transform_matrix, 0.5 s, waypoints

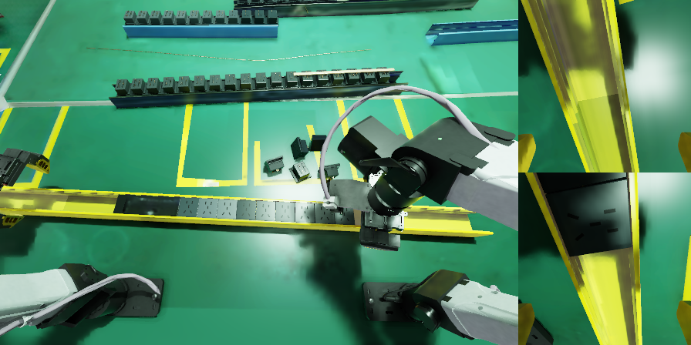R 167 -222 88, -1 -18 -98, 98 -18 2, 94. L 199 497 91, 5 1 -100, 98 -21 4, 94. Camera 55 3 552, 39 1 -92, 2 -100 -1
right matrix: 0.183 0.983 -0.011 0.167 0.967 -0.182 -0.179 -0.222 -0.178 0.022 -0.984 0.088; gripper: 0.094
left matrix: 0.207 0.977 0.046 0.199 0.978 -0.208 0.012 0.497 0.022 0.043 -0.999 0.091; gripper: 0.094

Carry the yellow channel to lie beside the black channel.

right matrix: 0.032 0.999 -0.020 0.167 0.972 -0.036 -0.232 -0.220 -0.232 -0.012 -0.973 0.080
left matrix: 0.039 0.999 -0.002 0.194 0.999 -0.039 -0.005 0.505 -0.005 -0.002 -1.000 0.080
